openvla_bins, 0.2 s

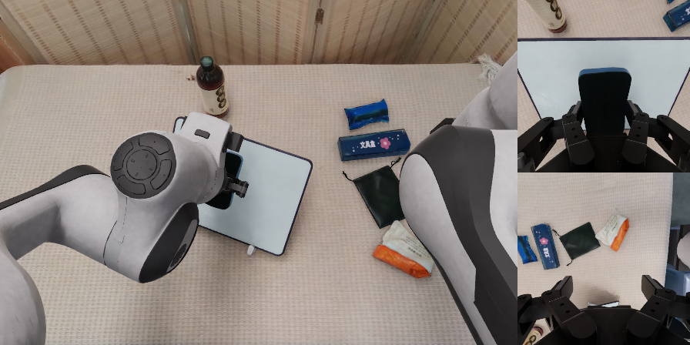R 256 27 562, 4 36 93, -4 93 -36, 85. L -71 13 717, 15 6 99, 93 33 -16, 53. Camera 852, -2 -38 -92

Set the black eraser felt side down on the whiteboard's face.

128 128 128 128 128 128 255 128 128 128 128 128 128 40
